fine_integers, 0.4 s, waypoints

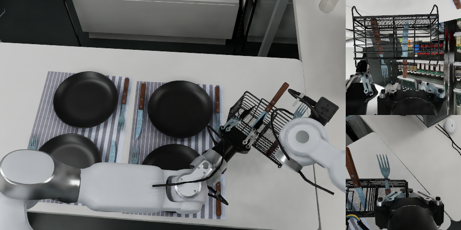R 550 -276 174, 35 -26 -90, -59 -81 0, 3. L 592 -150 240, 81 -59 1, 59 81 1, 32. Camera 147 31 1102, 43 4 -90, 9 -100 0
54967,-27635,17420,27907,-9039,6352,305,59154,-14959,23971,4962,15031,-4929,3173

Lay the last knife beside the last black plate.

54949,-27640,17391,27917,-9025,6341,0,60276,-16941,23180,4973,14955,-4905,3204
